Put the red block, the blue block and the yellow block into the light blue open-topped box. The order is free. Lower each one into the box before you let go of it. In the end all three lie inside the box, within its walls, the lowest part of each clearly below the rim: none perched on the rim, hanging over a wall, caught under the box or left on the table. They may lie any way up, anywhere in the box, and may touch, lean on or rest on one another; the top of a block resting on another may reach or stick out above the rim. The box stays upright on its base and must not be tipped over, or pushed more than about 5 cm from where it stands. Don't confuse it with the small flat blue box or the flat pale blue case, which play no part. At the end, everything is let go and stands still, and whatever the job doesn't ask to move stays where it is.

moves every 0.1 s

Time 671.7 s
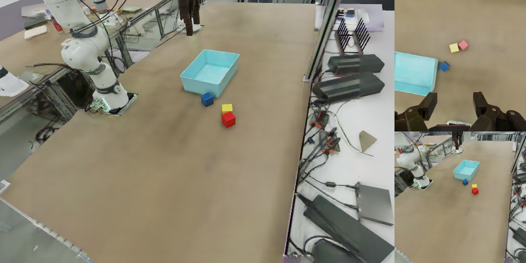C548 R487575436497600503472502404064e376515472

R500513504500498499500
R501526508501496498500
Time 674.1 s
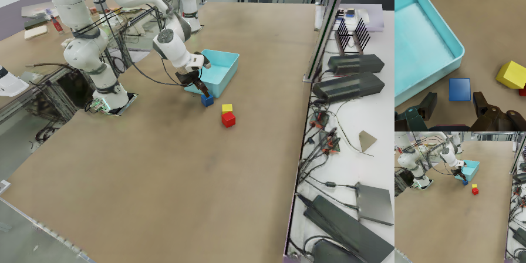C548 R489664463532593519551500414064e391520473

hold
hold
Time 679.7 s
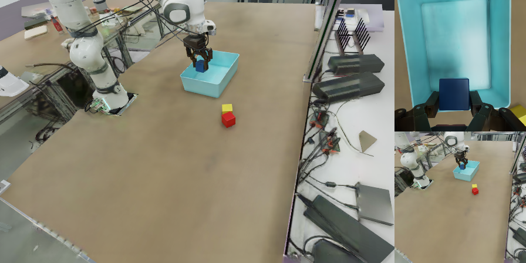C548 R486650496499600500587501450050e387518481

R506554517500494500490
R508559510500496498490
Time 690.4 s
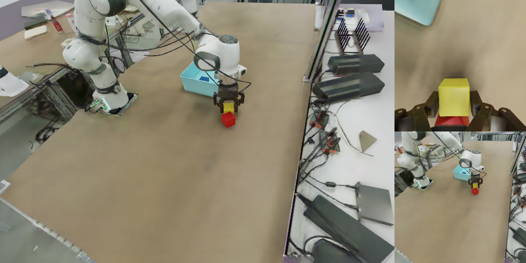C548 R519675436501600500600499495050e420542462

R488419523500506502490
R482413534500509501490
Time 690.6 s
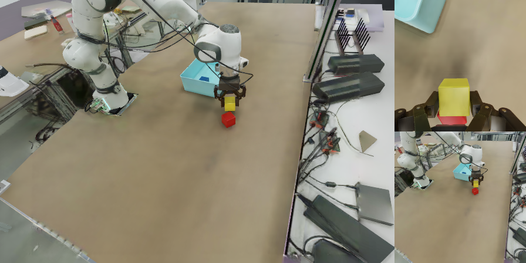C548 R520665438501600501600499494050e417539463

R475421552500512502490
R468433564499513502490
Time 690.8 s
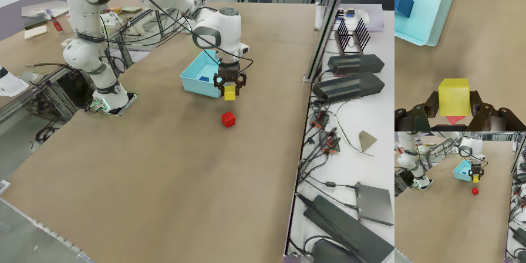C548 R520653445502600501599498489050e412533466

R461451578499515502490
R457463584499516502490
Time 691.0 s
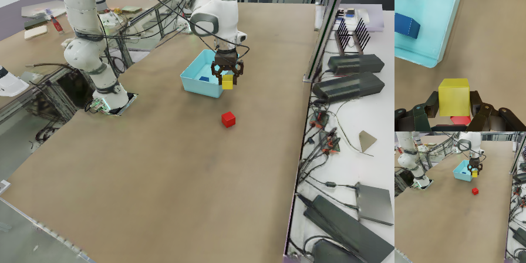C548 R518647457502600502599498483050e408529470

R454476587498517503490
R453483585498517503490
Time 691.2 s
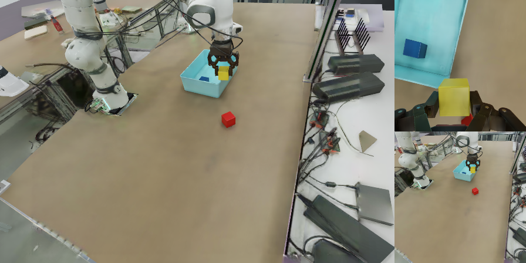C548 R515645468502600502598499478050e404527473

R454492583497517502490
R456498580497516501490
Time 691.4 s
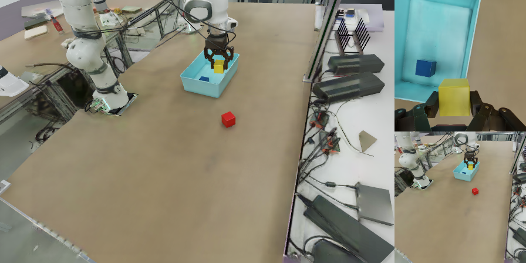C548 R511644483500600503596501471050e402525477

R460509574496515500490
R464518568496514499490
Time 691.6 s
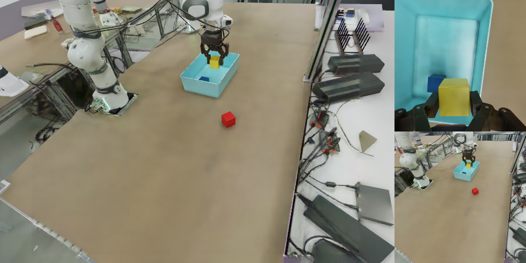C548 R505646500499600504593503463050e400524481

R469531554495512499490
R474540544495510499490
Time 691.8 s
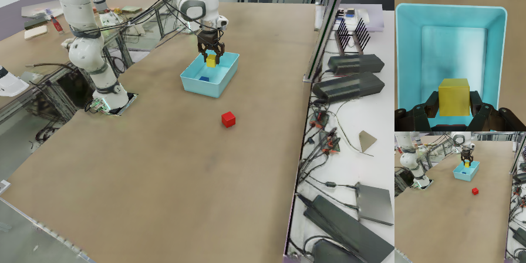C548 R501651511499600503591503459050e400524484

R482551528496507499490
R488559517496505499490
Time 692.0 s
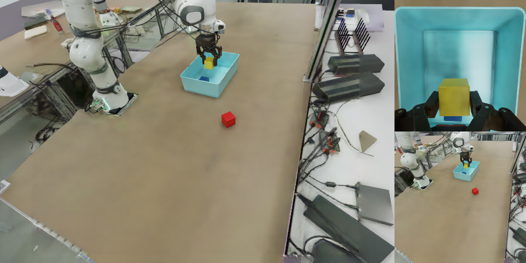C548 R499659517498600503590503457050e403526486

R492555505496504499490
R495547498496503498490
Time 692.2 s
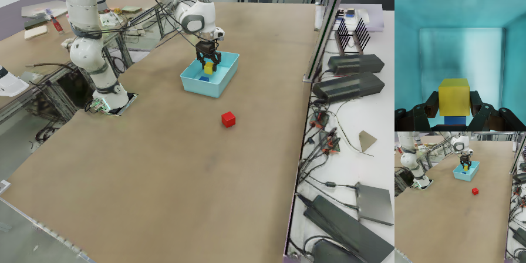C548 R498669519498600503590503456050e408529487

R497533496496502498490
R497521495496502498490
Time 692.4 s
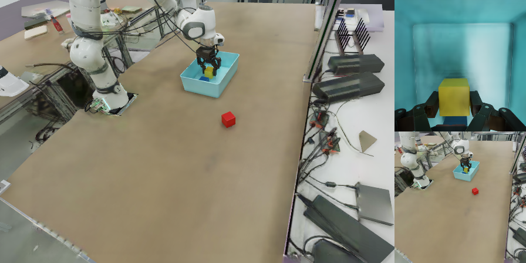C548 R498675519498600503589503455050e411532487

R498510494496502498490
R499505494496502498490
